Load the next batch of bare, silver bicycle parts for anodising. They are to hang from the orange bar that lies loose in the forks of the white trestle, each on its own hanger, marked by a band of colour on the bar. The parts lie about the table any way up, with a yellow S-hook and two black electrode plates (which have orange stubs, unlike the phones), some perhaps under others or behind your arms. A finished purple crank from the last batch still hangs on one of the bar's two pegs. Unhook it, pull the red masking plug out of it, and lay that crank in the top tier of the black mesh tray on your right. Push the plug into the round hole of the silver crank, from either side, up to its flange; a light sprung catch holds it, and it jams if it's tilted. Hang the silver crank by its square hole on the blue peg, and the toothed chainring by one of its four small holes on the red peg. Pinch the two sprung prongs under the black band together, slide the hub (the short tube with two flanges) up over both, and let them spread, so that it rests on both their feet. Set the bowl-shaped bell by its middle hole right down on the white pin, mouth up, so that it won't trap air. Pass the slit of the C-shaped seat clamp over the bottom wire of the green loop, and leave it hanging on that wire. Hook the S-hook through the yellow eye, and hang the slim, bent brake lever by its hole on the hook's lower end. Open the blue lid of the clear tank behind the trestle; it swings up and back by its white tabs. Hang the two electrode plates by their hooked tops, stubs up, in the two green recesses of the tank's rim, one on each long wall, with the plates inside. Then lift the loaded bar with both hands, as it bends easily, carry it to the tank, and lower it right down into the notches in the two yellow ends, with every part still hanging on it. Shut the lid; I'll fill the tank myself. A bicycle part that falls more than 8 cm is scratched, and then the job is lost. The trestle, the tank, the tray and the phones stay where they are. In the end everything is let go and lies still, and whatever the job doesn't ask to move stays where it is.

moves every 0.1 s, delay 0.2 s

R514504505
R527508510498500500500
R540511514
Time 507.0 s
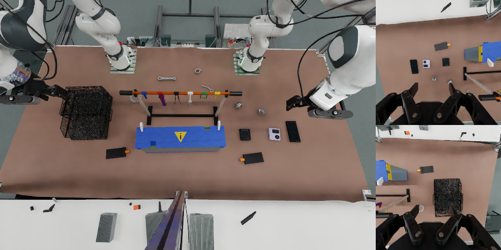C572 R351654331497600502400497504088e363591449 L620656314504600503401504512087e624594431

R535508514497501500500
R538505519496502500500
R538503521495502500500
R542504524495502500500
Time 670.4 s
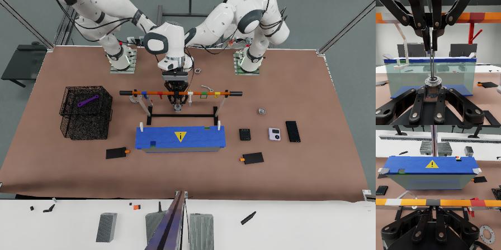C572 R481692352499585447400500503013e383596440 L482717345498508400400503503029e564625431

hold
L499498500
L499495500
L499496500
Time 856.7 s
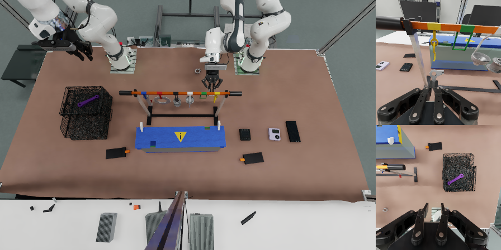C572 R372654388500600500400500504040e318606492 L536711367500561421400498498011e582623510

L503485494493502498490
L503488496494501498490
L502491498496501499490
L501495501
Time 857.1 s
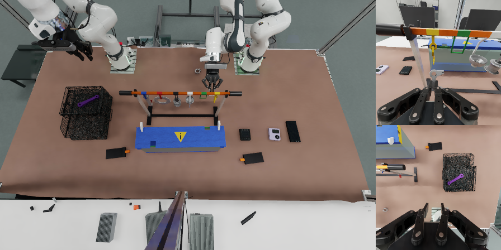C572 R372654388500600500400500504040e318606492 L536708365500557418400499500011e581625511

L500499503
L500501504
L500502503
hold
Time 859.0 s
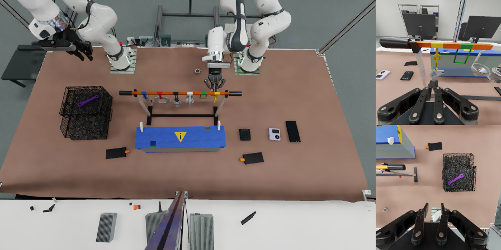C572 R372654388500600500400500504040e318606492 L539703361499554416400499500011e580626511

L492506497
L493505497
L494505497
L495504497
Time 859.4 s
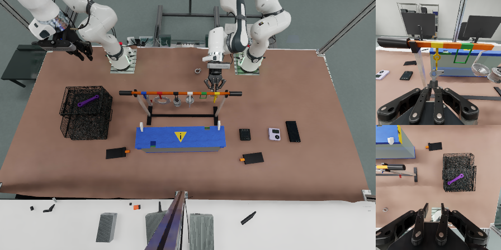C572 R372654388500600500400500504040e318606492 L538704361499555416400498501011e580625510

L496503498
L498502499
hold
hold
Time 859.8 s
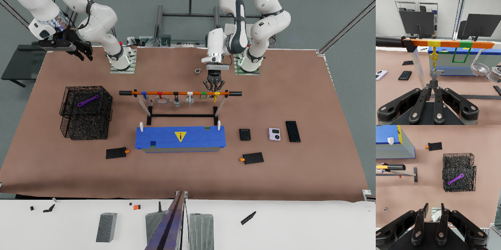C572 R372654388500600500400500504040e318606492 L537705360498556417400499502011e579624508

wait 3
L501499501
L501499501
L501499501
L501499501
L501500499
L501501497
L501501497
L502501497
L502501497
L502501496
L502501496
L502500496
L502500497
L501500498
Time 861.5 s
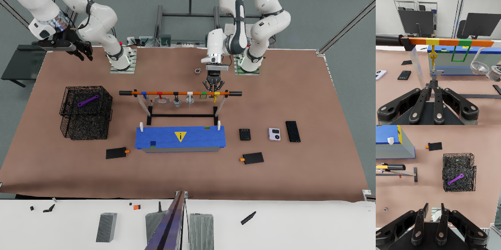C572 R372654388500600500400500504040e318606492 L537706360498556417400499502011e578624507

hold
hold
hold
L500500498
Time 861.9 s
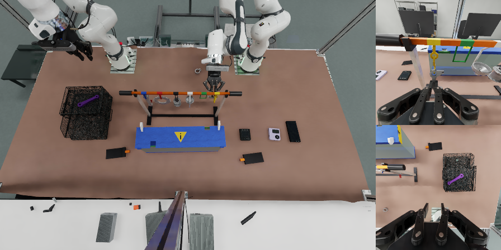C572 R372654388500600500400500504040e318606492 L537706359498556417400499502011e578624507

L500502496
L500502496
L500501497
L499500498
L498499499
L498499500
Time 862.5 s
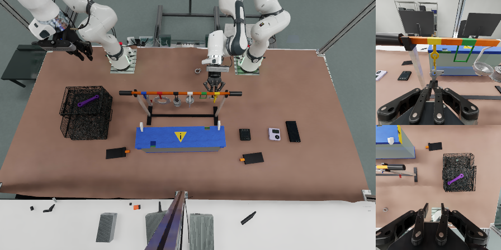C572 R372654388500600500400500504040e318606492 L538706358498556417400499502011e577624506

L498499500
L498499500
hold
hold
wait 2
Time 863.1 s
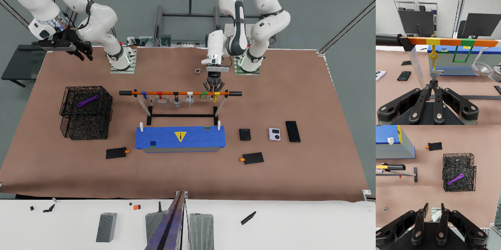C572 R372654388500600500400500504040e318606492 L537706358498556417400499502011e577624506

L501502498
L501503496
L501503496
L500503497
L499502499
L498501500
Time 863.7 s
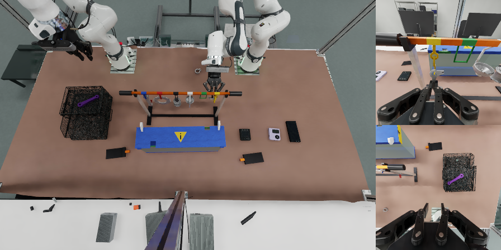C572 R372654388500600500400500504040e318606492 L537707357499556417400499501011e576624505

L498501500
hold
hold
L499502498
L500504495
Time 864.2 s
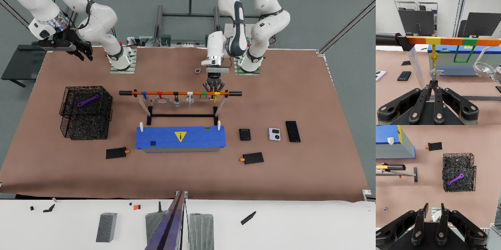C572 R372654388500600500400500504040e318606492 L537707357498556417400500502011e575624505

L500504495
L500503496
L500501498
hold
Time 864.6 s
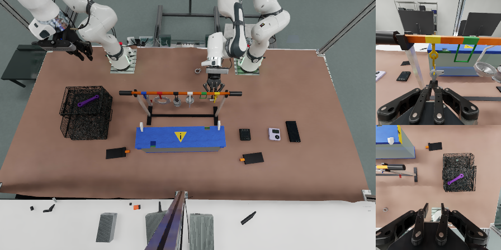C572 R372654388500600500400500504040e318606492 L537708356498556417400499502011e574625504

hold
hold
L499502499497500500490
L500503497493500500490
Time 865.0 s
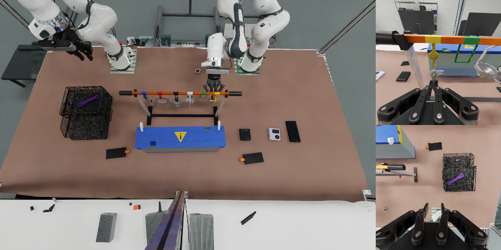C572 R372654388500600500400500504040e318606492 L537708356498555417400499502011e574625503

L501504495489500499490
L504503491485499499490
L507501492486498498517
L508501494489498497517
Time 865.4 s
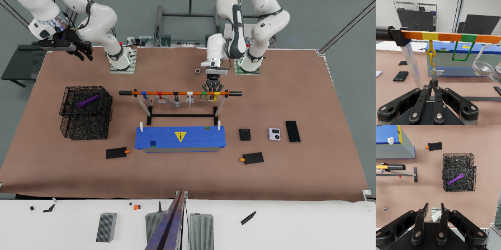C572 R372654388500600500400500504040e318606492 L535709356495552415400497503011e572628504

L507500497493498497517
L506497497495498498508
L505493496496498500500
L505493496496498500500
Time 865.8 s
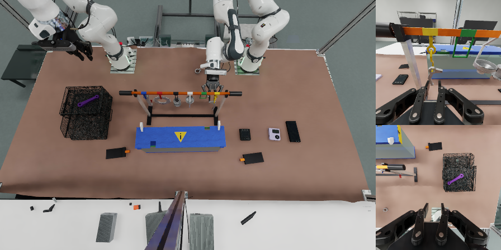C572 R372654388500600500400500504040e318606492 L536711355497547412400499503028e569636507

L504494497497499499500
L503496498497499499500
L502497500
hold
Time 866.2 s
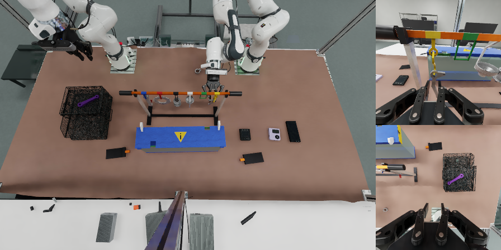C572 R372654388500600500400500504040e318606492 L537710354498545410400498501028e568638508

hold
L499496512
L499492520
L500492519
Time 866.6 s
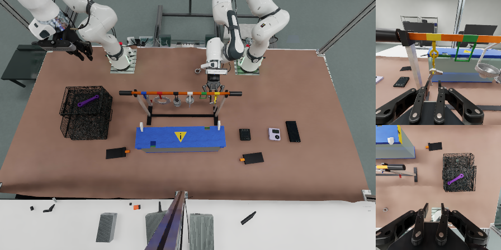C572 R372654388500600500400500504040e318606492 L537709354498543410400499501028e569640510

L503488521
L507487519
L509488517
L509489516
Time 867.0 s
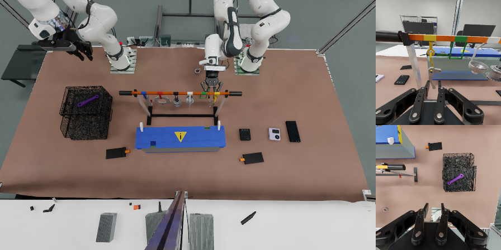C572 R372654388500600500400500504040e318606492 L535708360498543410400499502028e574640515

L509491513
L509492511
L510493509
L510493508
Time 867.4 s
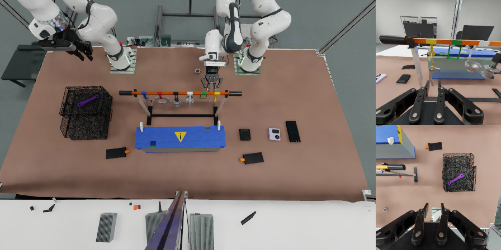C572 R372654388500600500400500504040e318606492 L535705365498543410400499502028e579640519

L510494508
L509495507
L509497504
L509498502
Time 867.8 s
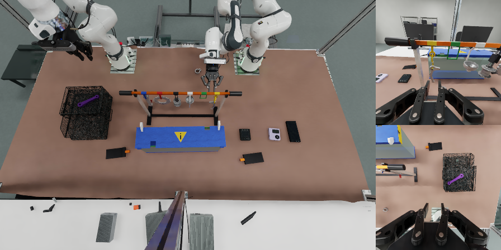C572 R372654388500600500400500504040e318606492 L535704367498543410400498502028e582640522

L510498500
L510499499
L509499500
L508499500
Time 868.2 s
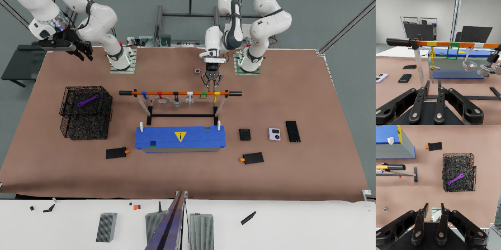C572 R372654388500600500400500504040e318606492 L535703368498543410400498502028e583640522

L505500501
L502501502
L500502501
L499502501
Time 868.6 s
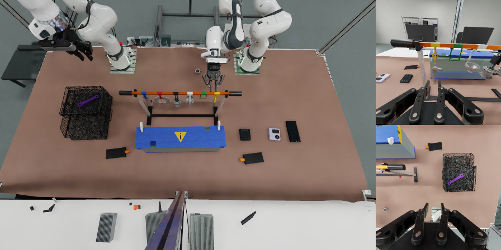C572 R372654388500600500400500504040e318606492 L537702367498543410400498501028e583640523

L499502500
L499502500
L499502500
L499502500
L499502500
L499502500
L499502500
L498505505506503494500
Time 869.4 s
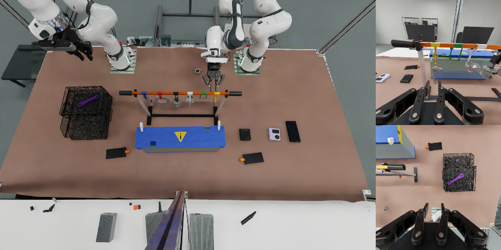C572 R372654388500600500400500504040e318606492 L537702368498543410400499501028e584640523

L496509511511506488500
L494512516516509484500
L491516521520510484500
L489518524521512484500
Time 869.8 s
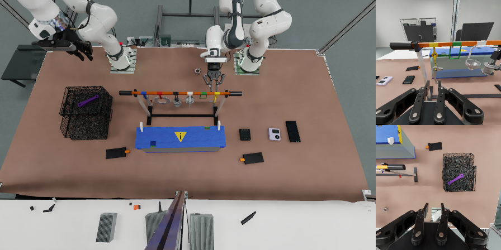C572 R372654388500600500400500504040e318606492 L538702368500546411401510505028e586635521

L488520524522513484500
L488519524521514485500
L487518524521514485500
L486517523520516486500
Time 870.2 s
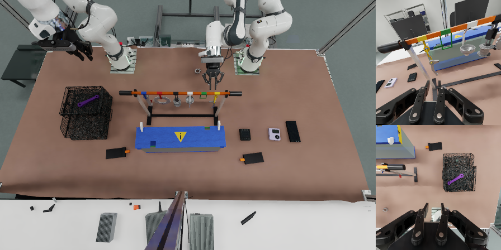C572 R372654388500600500400500504040e318606492 L537706374501560420406528519028e591622516

L485516523519517486500
L485515523519517487500
L485514523519517487500
L484513523519518488500
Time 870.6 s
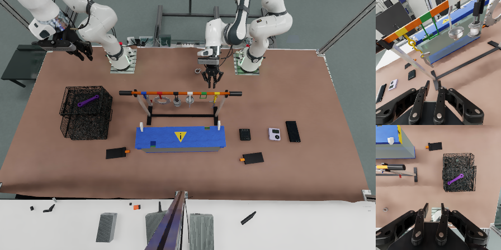C572 R372654388500600500400500504040e318606492 L537710379502572431416539539028e597611507

L483512523518519489500
L482511523518520490500
L482511523518520490500
L482510522518520491500
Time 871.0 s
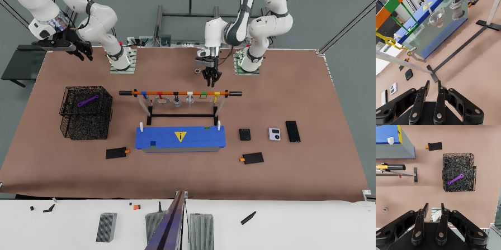C572 R372654388500600500400500504040e318606492 L536713385503582443432543559028e602602498

L481510522517521491500
L481509521517521492500
L480508521516522493500
L480507521516522493500
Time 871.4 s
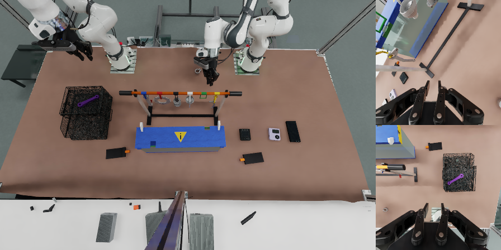C572 R372654388500600500400500504040e318606492 L535717390503590456452540578028e606596487

L480507521516522494500
L480506520516522494500
L480506520515522495500
L479505519515523496505
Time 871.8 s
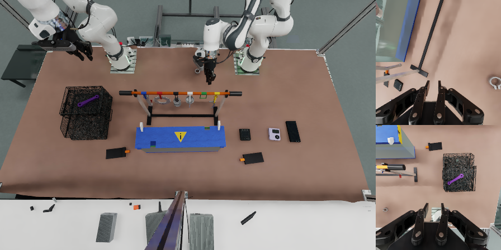C572 R372654388500600500400500504040e318606492 L534720396504595468475532592028e609592477

L479505519515523496505
L479504520515523497523
L478504520515522498519
L477504521516522499534
